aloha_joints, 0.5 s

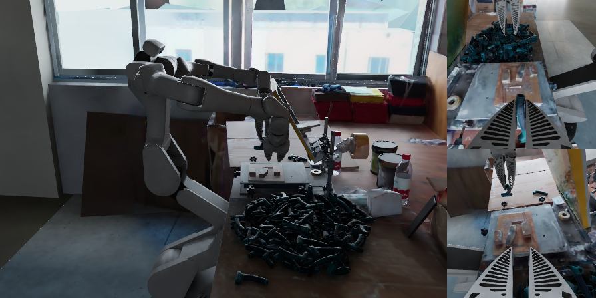R joints 14 -62 -113 -100 57 -17 53, 239 -70 160, -3 68 -73, 100 -3 -7, 31. L joints 52 83 39 -102 -38 8 -73, 192 216 147, 3 -69 -72, -100 -1 -3, 17. Base. Camera 200 -1748 809, -10 93 -34, 99 10 0
[0.904, 1.441, 0.688, -1.779, -0.660, 0.135, -1.271, 0.14, 0.249, -1.086, -1.974, -1.753, 0.992, -0.302, 0.924, 0.26, 0.000, 0.000, 0.000]

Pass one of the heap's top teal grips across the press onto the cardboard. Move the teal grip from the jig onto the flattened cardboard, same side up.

[0.838, 1.453, 0.713, -1.837, -0.466, 0.302, -1.331, 0.00, 0.295, -0.930, -1.931, -1.698, 0.871, -0.523, 0.977, 0.27, 0.000, 0.000, 0.000]
